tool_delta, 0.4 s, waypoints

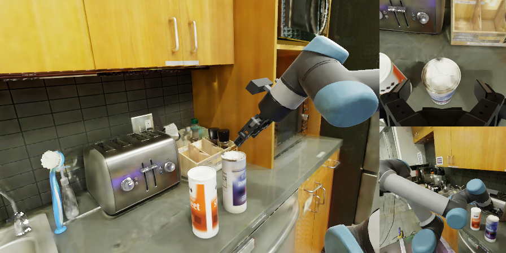R 148 196 569, -47 77 44, 68 -1 73, 85. Camera 438, -2 25 97, 100 8 0

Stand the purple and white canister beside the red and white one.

done
